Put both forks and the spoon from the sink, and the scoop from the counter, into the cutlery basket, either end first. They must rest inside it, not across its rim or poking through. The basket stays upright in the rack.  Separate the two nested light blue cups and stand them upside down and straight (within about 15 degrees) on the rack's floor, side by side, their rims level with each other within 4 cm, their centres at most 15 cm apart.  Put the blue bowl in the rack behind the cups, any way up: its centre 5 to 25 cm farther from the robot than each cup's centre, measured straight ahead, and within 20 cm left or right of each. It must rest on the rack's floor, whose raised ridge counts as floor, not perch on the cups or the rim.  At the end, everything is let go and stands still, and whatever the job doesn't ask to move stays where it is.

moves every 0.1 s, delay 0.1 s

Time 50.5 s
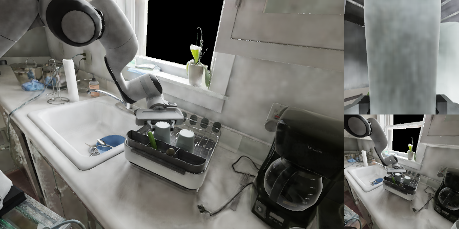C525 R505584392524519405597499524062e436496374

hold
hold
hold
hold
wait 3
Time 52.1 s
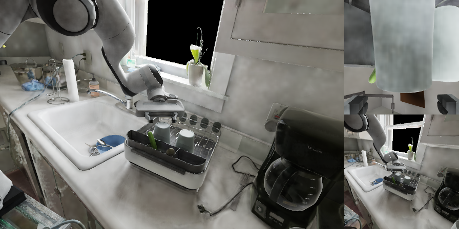C525 R502572393519523405598498520078e432490373

R454484522514522499500
R443492529518528499500
R439495530519530499500
R438503530521529497500
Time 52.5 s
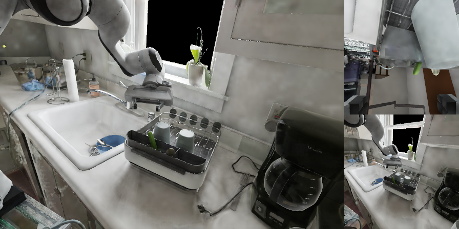C525 R483568403490543410599496487078e428485372

R439509529521526495500
R440522526521521491500
R442529525521518489500
R447538522521514487500
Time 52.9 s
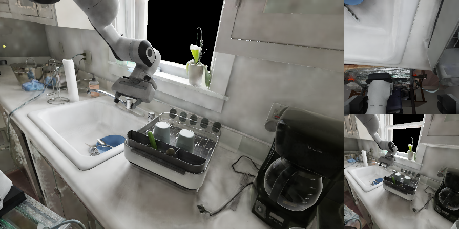C525 R458574417466570437587498451078e421476366

R451543520519512485500
R454547520519510484500
R454546521519509484500
R455545521518509483500
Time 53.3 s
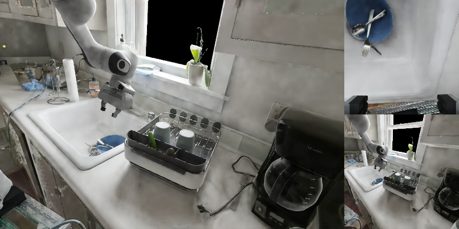C525 R438593427475591466576497435078e411469364

R455546521518510483500
R460550522516508485500
R466555523514506488500
R480556525509504492500
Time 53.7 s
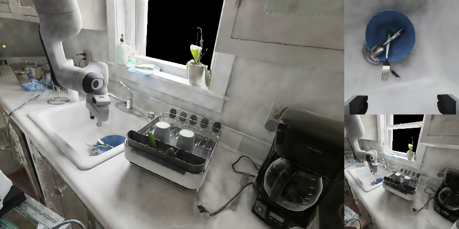C525 R419612437493600493565499424078e408472371

R487554526506502494500
R496542522502500496500
R499533518
R501515508
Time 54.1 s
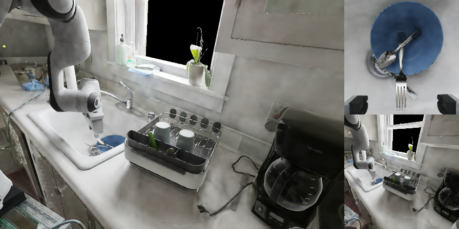C525 R413633446500600500562500422078e409486390

R503504503
R501497499
R500497500
hold
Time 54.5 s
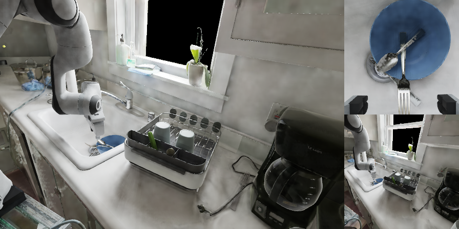C525 R414636447500600500562500422078e410489393

hold
R498512497500500500464
R495525495500500500464
R495534495500500500479
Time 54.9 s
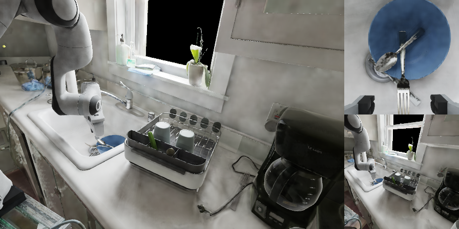C525 R413638446500600500562500421052e409491394

R496532497
R500522500500499499509
R500518500
R500517501
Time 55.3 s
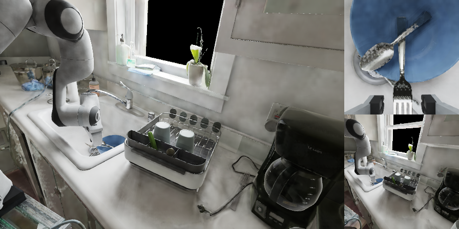C525 R412650444500600500562500421042e408500401

R500518501
R500511501
R501503502
R501498501
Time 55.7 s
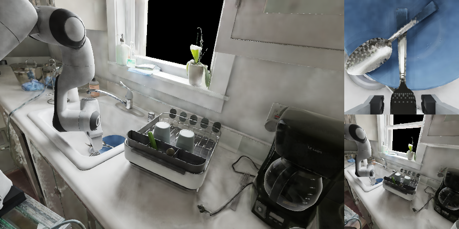C525 R412656444500600500562500422042e408505404

hold
hold
hold
R501500500500500500495
R501500500500500500495
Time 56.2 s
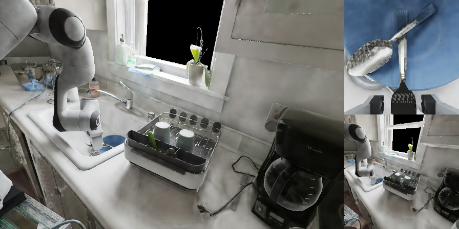C525 R412656444500600500562500422041e408505404

R500500500500500500493
R500499500500499500493
R500499500500499500495
R500500500500500500493
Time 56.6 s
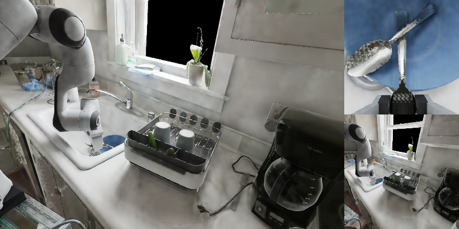C525 R412656444500600500562500422027e408505404

R500500500500500500495
R500500500500500500495
R500500500500500500506
R500500500
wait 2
R491493492500500500508
R481486484
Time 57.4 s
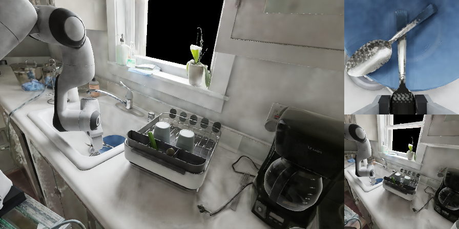C525 R411655444500600500562500422026e406503404

R473478477
R474476477
R488468479496500496500
R500459480492500494500
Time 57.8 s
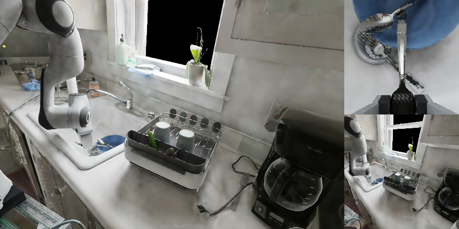C525 R402647435501600499562499422027e399495401

R515444483488500490500
R522438483486500488500
R526437482486501489500
R525438482487502490500
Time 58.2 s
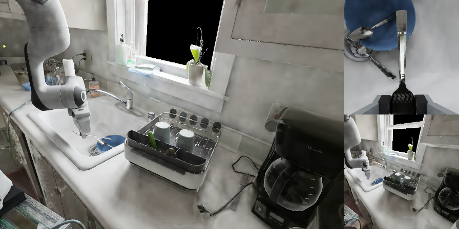C525 R408625428515597482560477424027e392476385

R525439478489505493500
R526439477492508495500
R526441474496511498500
R527443472498512499500
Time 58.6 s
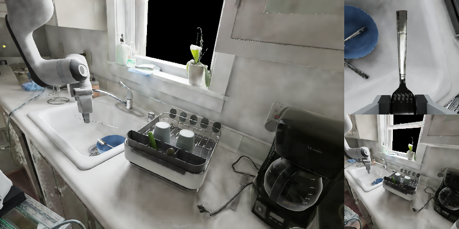C525 R419599420522592467549460422027e387463363

R526444471499513501500
R525443472499514501500
R526443472500515501500
R528443472500515501500
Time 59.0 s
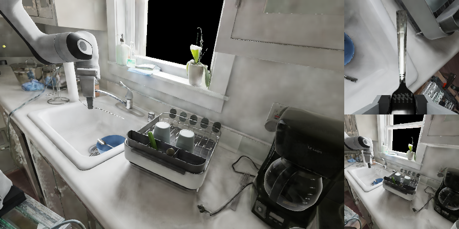C525 R431575408515591462532460414027e383457341

R534449473502519508500
R539454474504523513500
R548467478509528521500
R550476482511530526500
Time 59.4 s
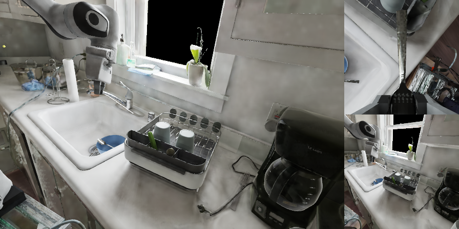C525 R445555396490594467507467406027e382457330

R547488487511527526500
R543492491510523523500
R526510497506514514500
R519525496503506507500
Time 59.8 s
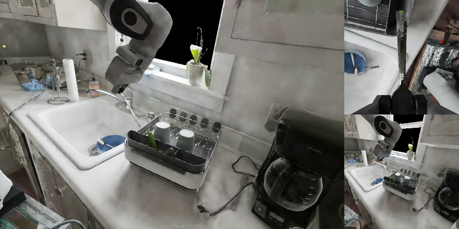C525 R465551389449586495477481405027e393459342

R509537498
R508536499
R508533496
R507533497
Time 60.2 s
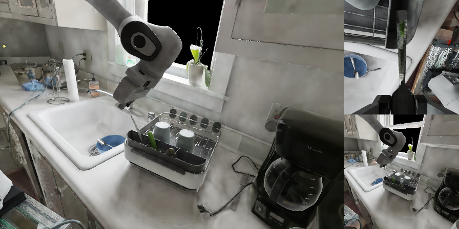C525 R468564388448585495477480405027e400461350

R507533497
R507532497
R506525498
R505520499
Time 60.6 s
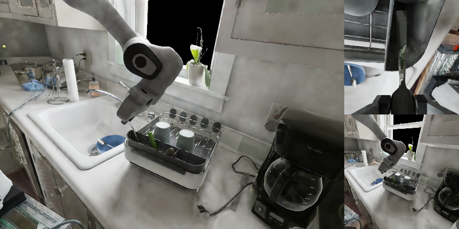C525 R471578387448585495477480405027e405464356

R503509500
R502503500
hold
hold
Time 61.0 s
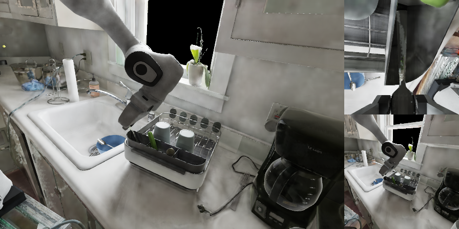C525 R472581387448585495477480405027e407466359

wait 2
R500499501501500500517
R500498501501500500517
R506487501500500500511
R511476501
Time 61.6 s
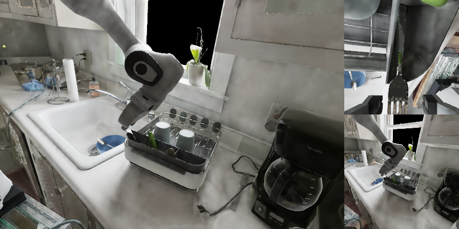C525 R472581387448585496477481405044e407465358

R511468508499499496500
R505470516500499493500
R486491532501497486500
R473509542501496481500
